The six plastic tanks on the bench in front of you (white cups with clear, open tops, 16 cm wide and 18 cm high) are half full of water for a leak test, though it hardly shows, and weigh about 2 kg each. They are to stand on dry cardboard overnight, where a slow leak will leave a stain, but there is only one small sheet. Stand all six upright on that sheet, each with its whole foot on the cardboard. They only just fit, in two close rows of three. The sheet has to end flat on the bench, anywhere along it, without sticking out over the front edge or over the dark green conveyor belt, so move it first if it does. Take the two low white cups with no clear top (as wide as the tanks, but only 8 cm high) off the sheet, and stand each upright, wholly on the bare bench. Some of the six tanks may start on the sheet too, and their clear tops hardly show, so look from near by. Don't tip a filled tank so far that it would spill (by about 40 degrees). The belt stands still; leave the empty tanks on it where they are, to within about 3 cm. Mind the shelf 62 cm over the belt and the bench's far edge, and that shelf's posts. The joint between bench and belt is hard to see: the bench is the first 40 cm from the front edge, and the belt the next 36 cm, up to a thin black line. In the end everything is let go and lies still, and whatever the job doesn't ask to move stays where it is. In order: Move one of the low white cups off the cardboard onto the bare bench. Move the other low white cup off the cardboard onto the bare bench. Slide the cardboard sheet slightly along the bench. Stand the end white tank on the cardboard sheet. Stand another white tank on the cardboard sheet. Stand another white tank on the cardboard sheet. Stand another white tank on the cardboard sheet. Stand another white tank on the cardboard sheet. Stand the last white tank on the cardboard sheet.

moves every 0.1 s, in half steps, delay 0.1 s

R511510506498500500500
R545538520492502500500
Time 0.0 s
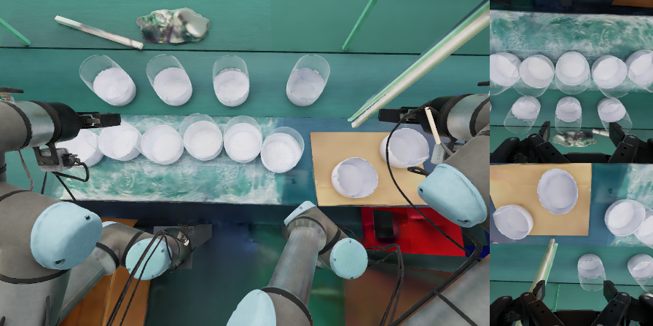C577 R589621309503588548400502501088 L404623308500588547400500500087

R591582537482502500500
R643640551471504500500
R685698559461504500500
R656670547467502500500
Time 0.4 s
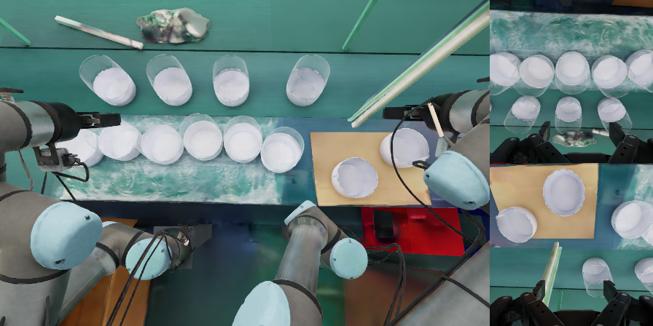C577 R599629313503590543400503502088 L404623308500588547400500500087

R671710538462502501500
R623658523472500502500
R638702516464500501500
R643738502460500502500
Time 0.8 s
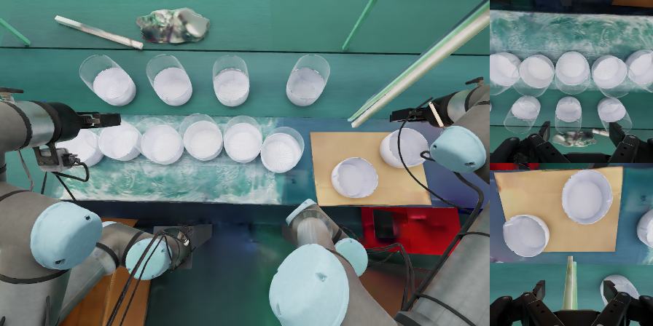C577 R620654318503596527400503502088 L404623308500588547400500500087

R614700498466500503500
R613722484464498503500
R599722472464498505500
R587714464466496505500
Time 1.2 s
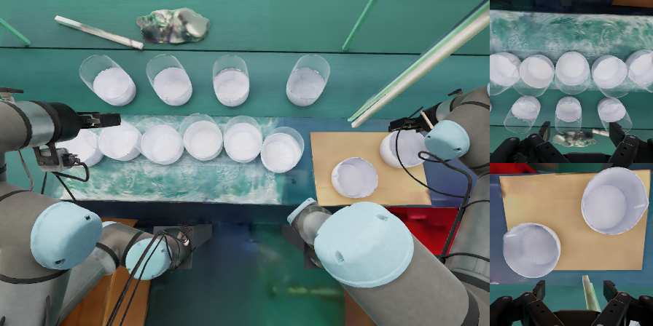C577 R635681318502599512400502501088 L404623308500588547400500500087

R567678466473498505500
R542622473480498504500
R523574483488498502500
R512540489494500501500
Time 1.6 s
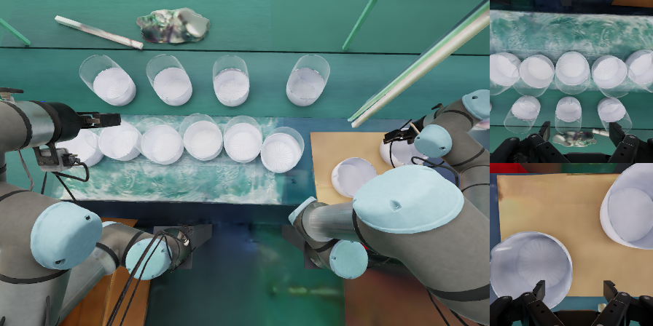C577 R643700314500600501400500500088 L404623308500588547400500500087

R505520495
R504510497
R502504498
hold
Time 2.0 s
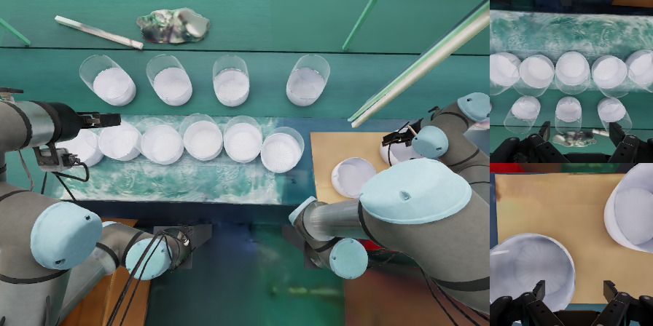C577 R643703314500600500400500500088 L404623308500588547400500500087

hold
hold
hold
R500504500500500500460
R500510500500500500460
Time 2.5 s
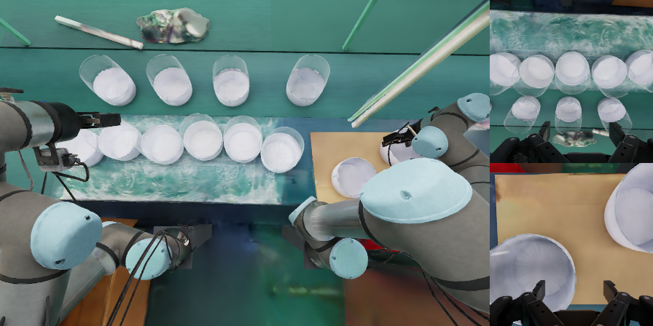C577 R643703314500600500400500501088 L404623308500588547400500500087

R500514500500500500460
R500518500
R500520500500498500469
R500520500500498500483
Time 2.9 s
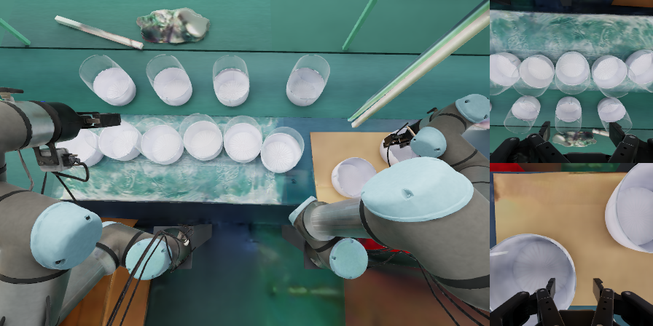C577 R643705314500600500400500501048 L404623308500588547400500500087

R500528500
R500534500
R500538500
R500538500
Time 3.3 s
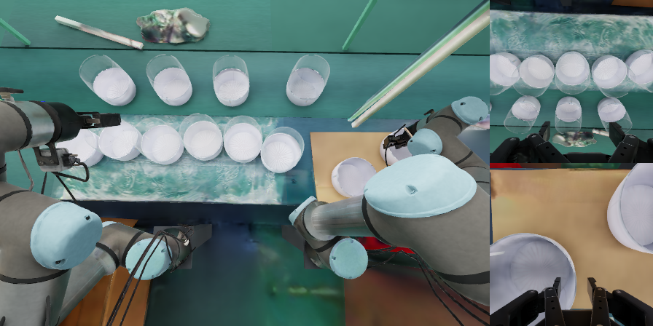C577 R643708313500600500400500500044 L404623308500588547400500500087

R500538500
R500534500
R500532502
R500524502
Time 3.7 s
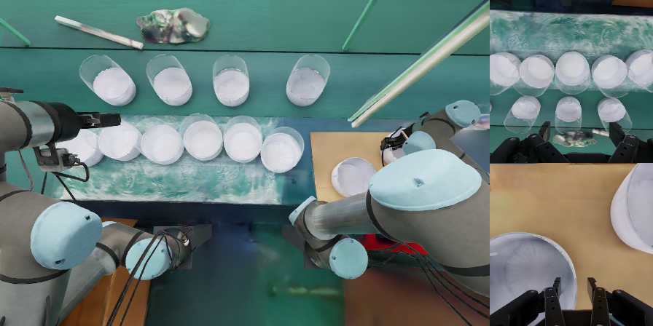C577 R643712313500600500400500500044 L404623308500588547400500500087

R500520502
R500518500
R500514500500500500460
R498510500500500500460
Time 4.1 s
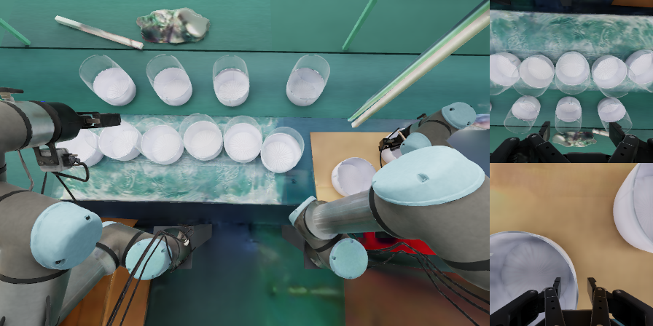C577 R644715314500600500400500500044 L404623308500588547400500500087

R500506500500500500460
hold
R500502500500500500468
R500500500500500500483
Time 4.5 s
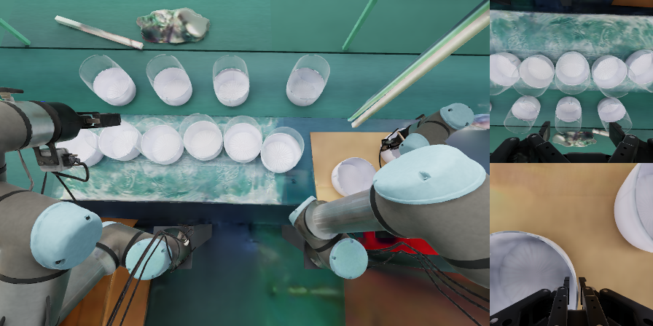C577 R644716313500600500400500500007 L404623308500588547400500500087

R500500500500500500493
R498500500500500500493
R498500500500500500493
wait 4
R500488500
R500476500
R500464500
R502456502
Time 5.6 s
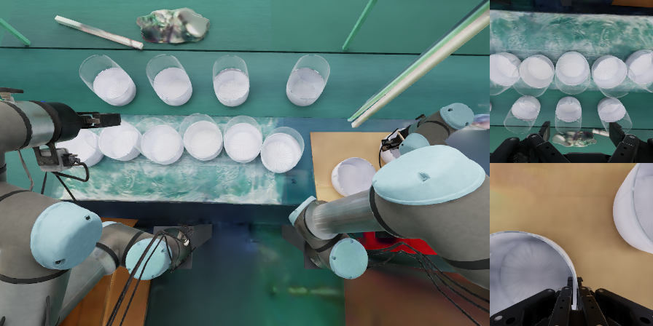C577 R643715313500600500400500500007 L404623308500588547400500500087

R503464504
R503472504
R503482504
R505488503
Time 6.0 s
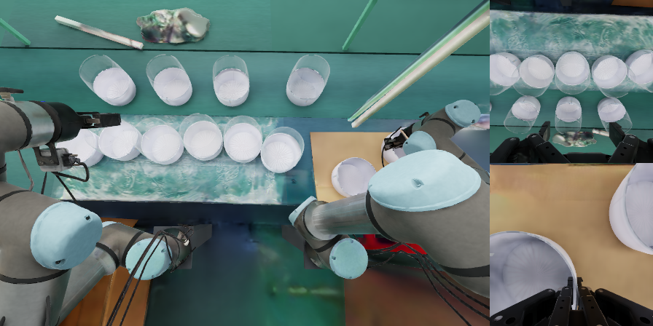C577 R643711313499600500400499500007 L404623308500588547400500500087

R505492503
R505494503
R505496503
R502498502
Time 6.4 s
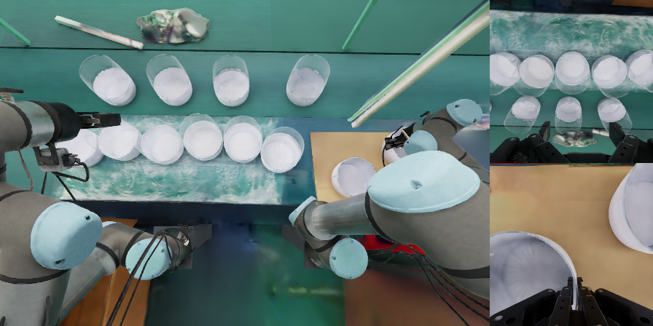C577 R643710313500600500400500500007 L404623308500588547400500500087

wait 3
R517498505
R559496521
R622492541
R689494556
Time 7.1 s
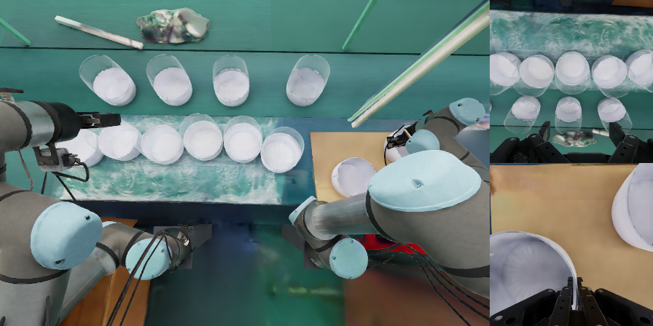C577 R646709315500600501400500500007 L404623308500588547400500500087

R745500566
R706502551
R725510545
R725518533
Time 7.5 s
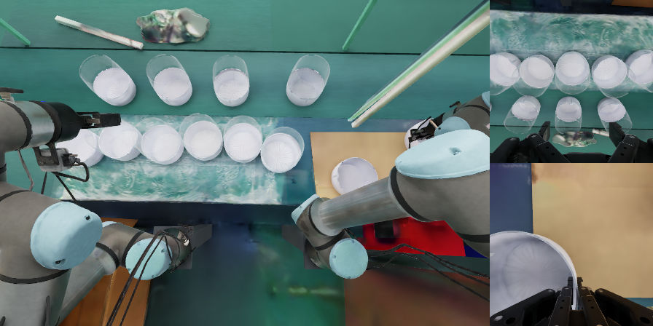C577 R674708323500600500400500500007 L404623308500588547400500500087

R719524526
R683524517
R626522508
R574516504
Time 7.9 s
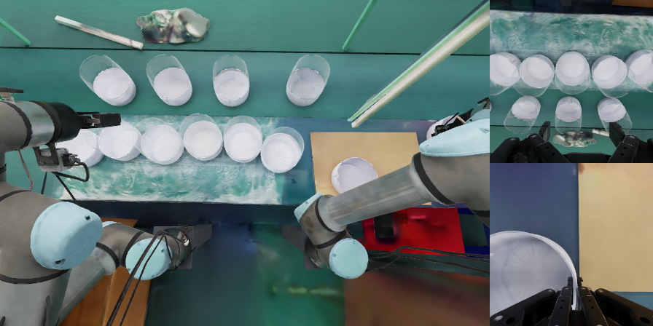C577 R698710326500600500400500500007 L404623308500588547400500500087

R537512501
R516508499
R506506499
R502506500
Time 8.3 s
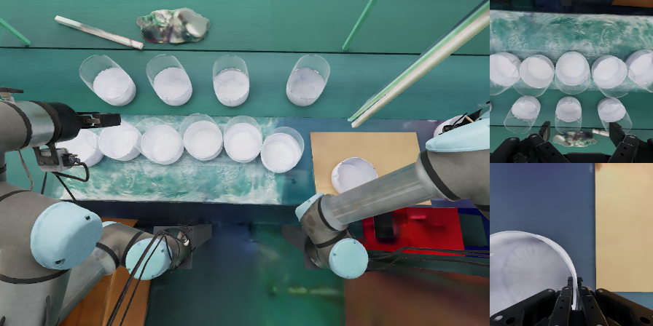C577 R703711326500600500400500500007 L404623308500588547400500500087

R500504500
hold
hold
hold
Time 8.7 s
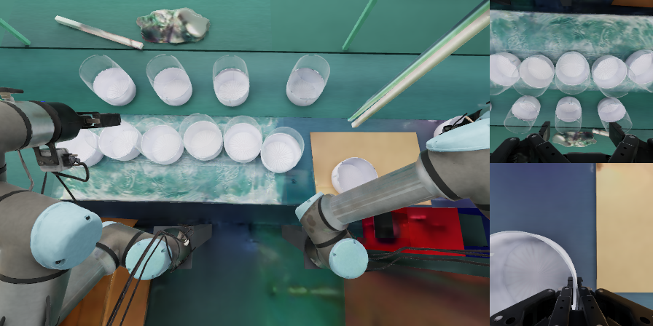C577 R703712326500600500400500500007 L404623308500588547400500500087

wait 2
R500502500
R500506500
R500508500
R502510500
R500510500
R502510500
R500510500
R500510498
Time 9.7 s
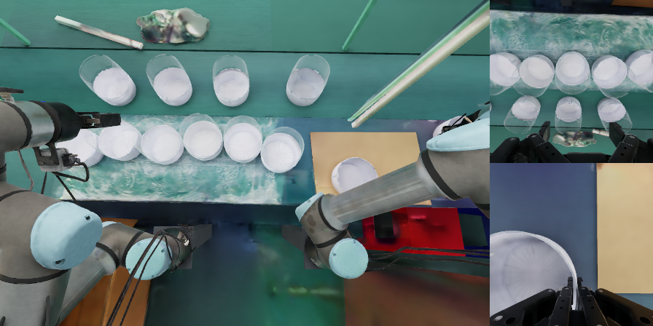C577 R703713326500600500400500500007 L404623308500588547400500500087

R500510498
R500510498
R500510498
R502510500
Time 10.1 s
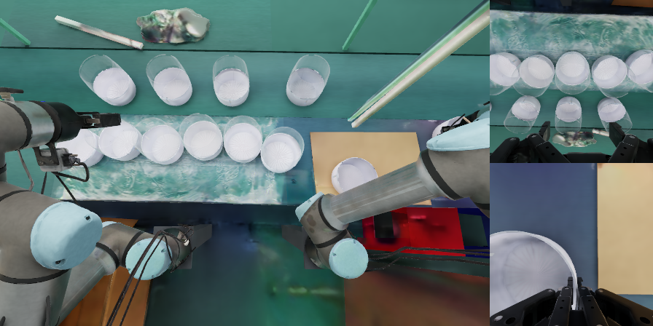C577 R703714326500600500400500500007 L404623308500588547400500500087

R502510500
R502510500
R500508500
R500506498
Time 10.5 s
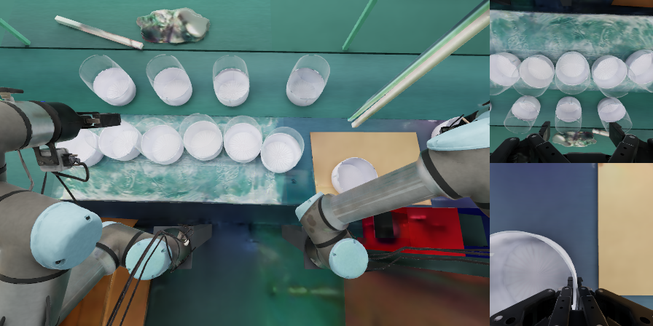C577 R703715326500600500400500500007 L404623308500588547400500500087

R500504498
hold
hold
R500502498500500500537
R500500500500500500537
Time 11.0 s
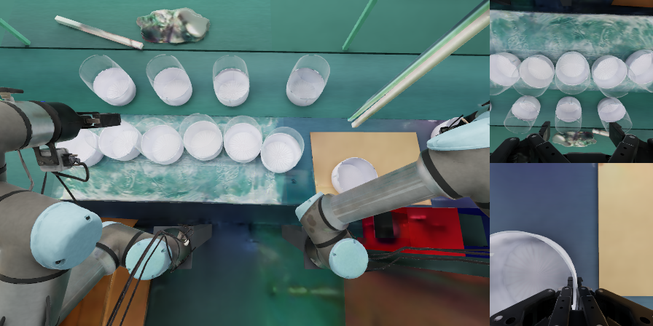C577 R703715326500600500400500500007 L404623308500588547400500500087

R500500500500500500537
R500498500500500500537
R500496500500500500527
R500494500500500500512
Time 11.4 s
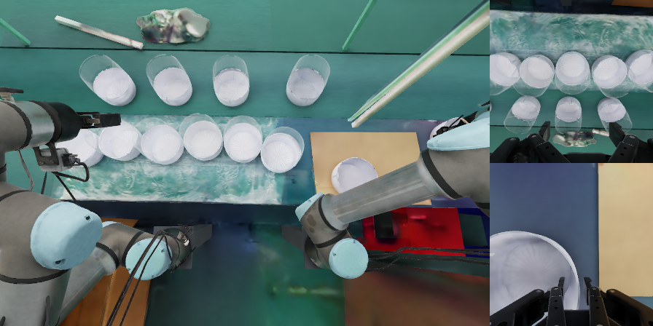C577 R703716326500600500400500500044 L404623308500588547400500500087

R500482500
R500470500
R502458502
R502450502
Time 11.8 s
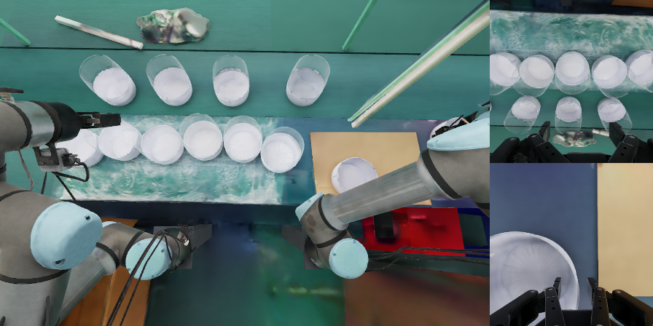C577 R703714326500600500400500500044 L404623308500588547400500500087

R502446502
R502446502
R502444502
R502444502
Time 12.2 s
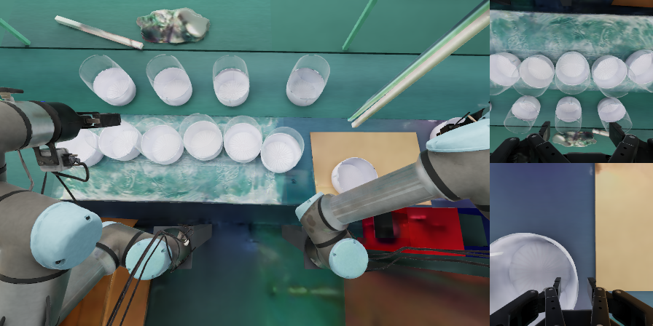C577 R703708326500600500400500500044 L404623308500588547400500500087

R502444500
R500444500
R500456500
R500468502
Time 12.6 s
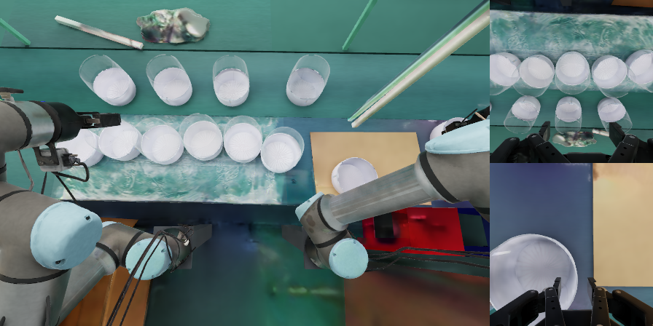C577 R703703326500600500400500500044 L404623308500588547400500500087

R500478502
R502486502
R502490502
R500492502
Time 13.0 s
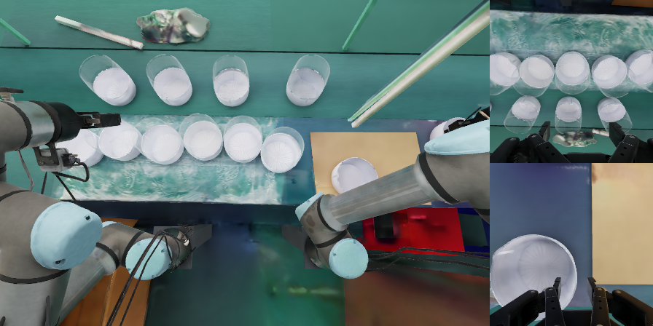C577 R703701326500600500400500500044 L404623308500588547400500500087

R500494502
R500496500
hold
hold
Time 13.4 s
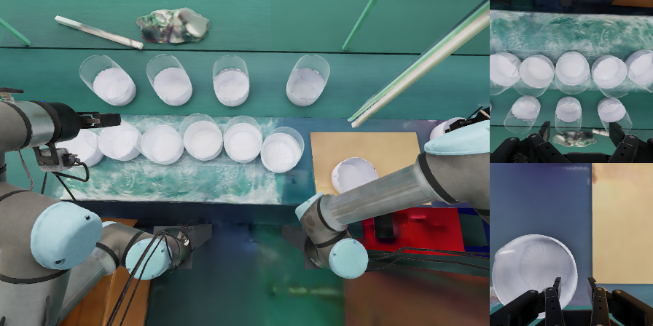C577 R703700326500600500400500500044 L404623308500588547400500500087

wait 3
R493500495
R473492485
R440480467
R402470446
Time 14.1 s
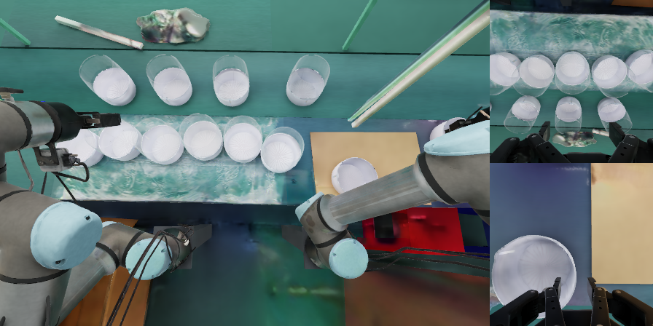C577 R702699325500600500400500500044 L404623308500588547400500500087

R363464425
R324464404
R292470386
R267482373
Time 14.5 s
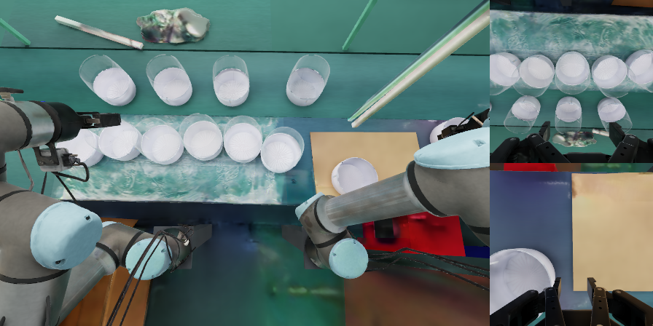C577 R685695315500600500400500500044 L404623308500588547400500500087

R315492398
R308506393
R301522391
R289536383
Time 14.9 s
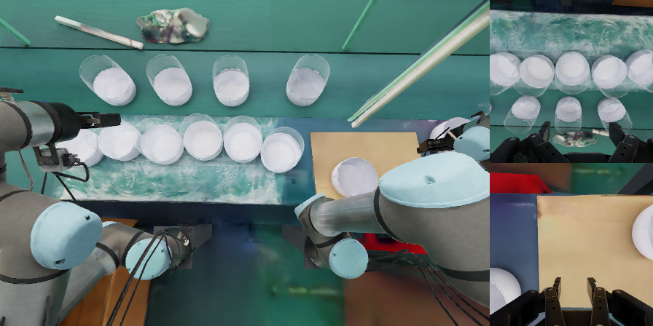C577 R660694302500600500400500500044 L404623308500588547400500500087

R287550381
R303556388
R333556407
R376546429
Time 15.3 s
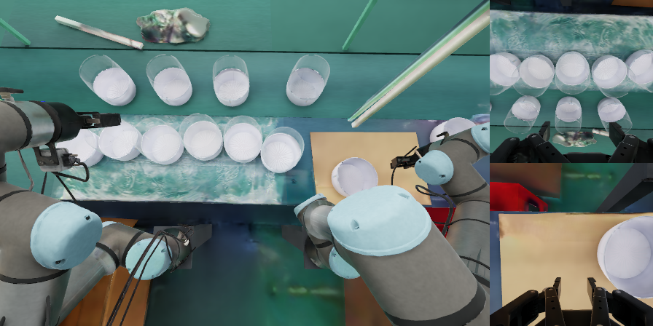C577 R635699288500600500400500500044 L404623308500588547400500500087

R420534455
R454520474
R477512486
R489506494
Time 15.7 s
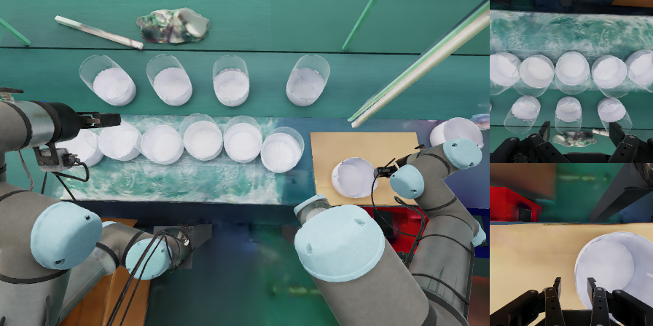C577 R626703283500600500400500500044 L404623308500588547400500500087

R495504497
hold
hold
hold
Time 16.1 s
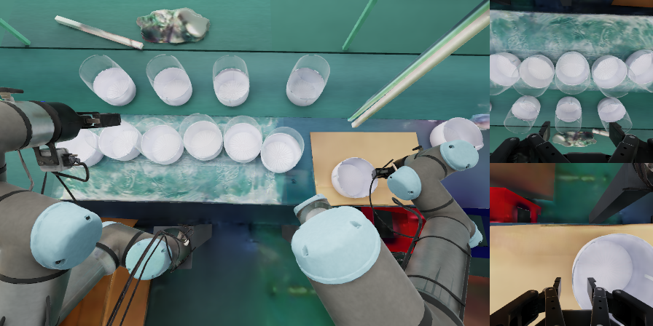C577 R625703282500600500400500500044 L404623308500588547400500500087

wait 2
R500504500
R500508500
R500514500
R500516500
R500518500
R500520500
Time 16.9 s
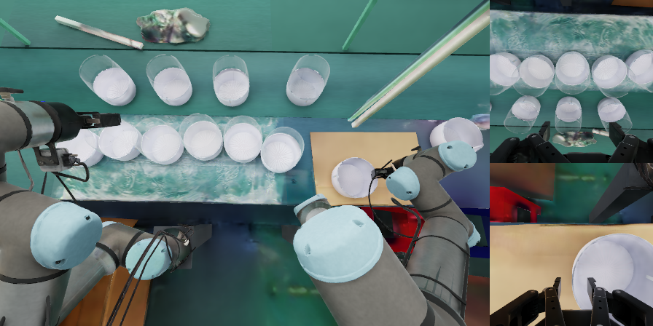C577 R625704282500600500400500500044 L404623308500588547400500500087

R500528500
R500534500
R500538500
R500538500
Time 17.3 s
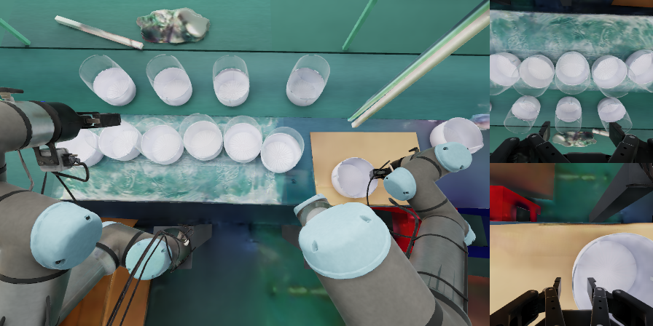C577 R625708282500600500400500500044 L404623308500588547400500500087

R498536500
R498534500
R498532500
R500524500
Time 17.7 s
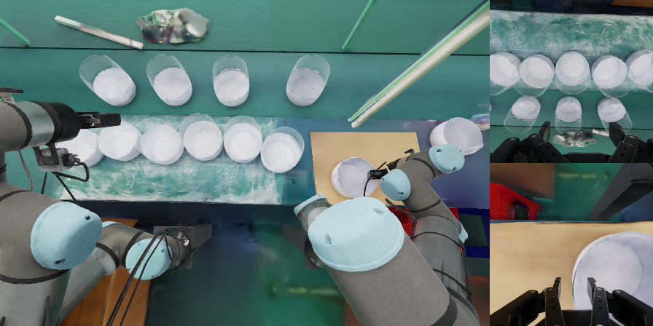C577 R625712282500600500400500500044 L404623308500588547400500500087

R500522500
R500520500
R500514500500500500460
R500510500500500500460
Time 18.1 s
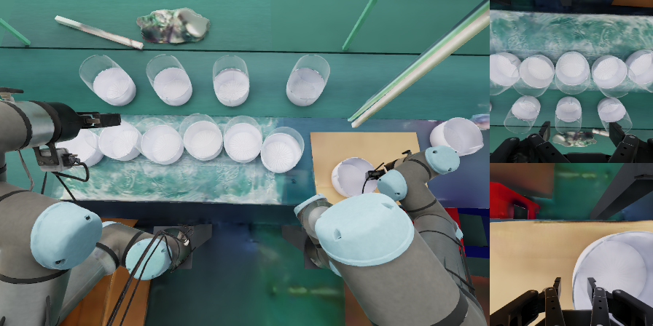C577 R625715282500600500400500500044 L404623308500588547400500500087

R500506500500500500460
hold
R500502500500500500468
R498502500500500500483
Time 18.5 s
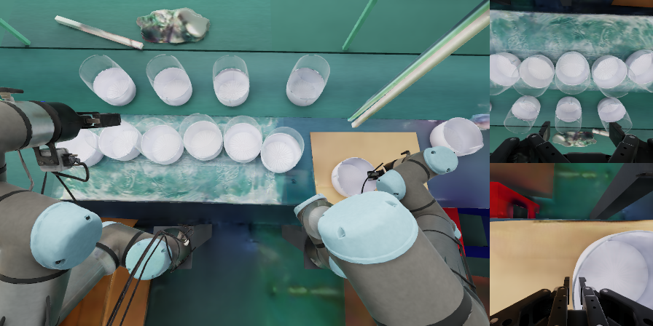C577 R625716282500600500400500500006 L404623308500588547400500500087

R500500500500500500494
R500500500498500500494
R498500500498500500494
hold
hold
